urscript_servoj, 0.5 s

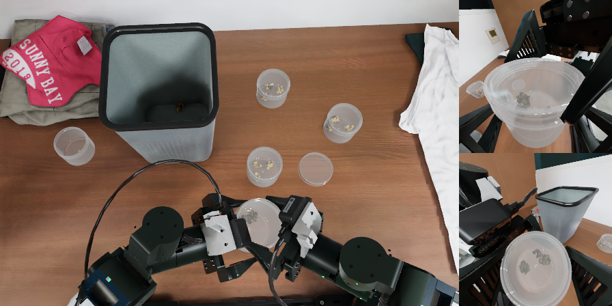R joints 60 34 38 -19 4 9, 147 -16 293, 54 80 -26, 80 -58 -13, 83. L joints -45 43 33 -15 28 16, 145 -3 245, 25 -91 -34, -97 -24 -8, 94. Camera 26 37 922, 36 -1 -93, -4 -100 0
servoj([1.0440, 0.5892, 0.6581, -0.3344, 0.0711, 0.1490]) # right
rq_move(32) # right
servoj([-0.7887, 0.7420, 0.5814, -0.2552, 0.4833, 0.2858]) # left
rq_move(3) # left

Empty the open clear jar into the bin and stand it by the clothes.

servoj([1.0041, 0.5822, 0.6401, -0.3268, -0.0536, 0.0923]) # right
rq_move(140) # right
servoj([-0.7670, 0.7575, 0.6110, -0.2684, 0.5589, 0.3269]) # left
rq_move(152) # left
